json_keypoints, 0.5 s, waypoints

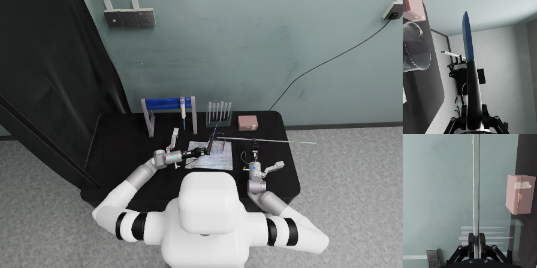R 499 -252 173, 100 -5 2, 2 0 -100, 8. L 409 -5 216, 25 -97 -2, -14 -6 99, 23. Camera -136 5 1222, 54 2 -84, 3 -100 0
{"right": {"points": [379.0, -246.5, 170.4, 498.5, -252.3, 186.9, 499.1, -252.1, 158.7]}, "left": {"points": [379.5, 111.7, 218.6, 406.2, -5.8, 237.7, 412.2, -3.3, 194.8]}}

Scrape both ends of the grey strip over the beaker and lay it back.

{"right": {"points": [336.7, -182.5, 156.1, 457.0, -187.8, 160.1, 455.7, -187.7, 138.1]}, "left": {"points": [388.8, 158.0, 225.3, 400.4, 37.4, 223.2, 411.3, 43.4, 193.1]}}
